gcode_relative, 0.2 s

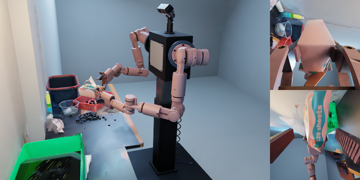R 480 -68 298, 64 75 -17, -9 -15 -98, 81. L 526 8 280, 50 -86 8, 9 15 99, 43. Base. Camera 730 1533 852, -29 -89 -34, -95 31 0

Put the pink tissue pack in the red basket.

T1 G91 G1 X6.5 Y4.6 Z-5.1 A-0.1 B0.4 C-0.2 S81.4
T2 G91 G1 X0.0 Y0.0 Z0.0 A0.0 B0.0 C0.0 S0.0
